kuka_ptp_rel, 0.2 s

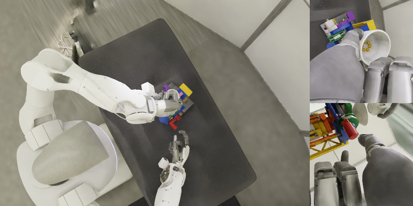R joints 81 -63 -19 98 12 7 19, 486 -127 245, 14 92 36, -70 -16 70, 34, tips -49 -76 196, -46 -116 195, -23 -77 97, -4 -81 91, 15 -88 82. L joints 146 -17 -35 92 -109 30 11, 531 31 426, 62 47 -63, 60 -80 0, 53, tips -49 67 200, -49 133 199, -21 75 100, -1 76 94, 18 83 84. Camera 385 -87 1322, 8 14 -99, 87 -50 0

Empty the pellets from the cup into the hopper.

R: GRIP(35.6)
L: PTP_REL {A1 -0.57, A2 0.70, A3 0.73, A4 0.69, A5 0.67, A6 0.34, A7 -1.32}
L: GRIP(10.2)
